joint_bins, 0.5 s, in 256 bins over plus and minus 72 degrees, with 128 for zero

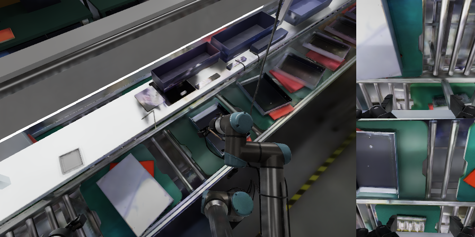R joints 48 -127 110 -96 -72 -38, 372 -346 434, 49 -2 -87, 0 100 -2, 81. L joints 72 -126 112 -104 -81 -16, 378 356 430, 49 -1 -87, 1 100 0, 88. Camera 99 38 1269, 41 -32 -86, -61 -79 0

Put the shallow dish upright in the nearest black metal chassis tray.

181 149 123 104 102 179 71 128 128 128 128 128 128 255
